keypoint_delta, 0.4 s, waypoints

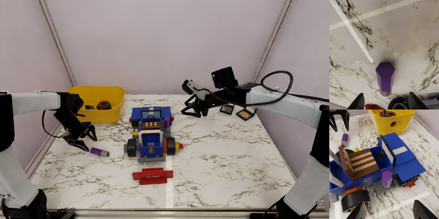R 94 435 526, -79 54 28, 34 0 94, 56. L -325 587 447, 33 94 -9, 27 -1 96, 55. Camera 647, 1 65 76, 100 -1 0

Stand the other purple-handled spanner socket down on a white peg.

R500500500498500496501500504 L508527497500501503497501495
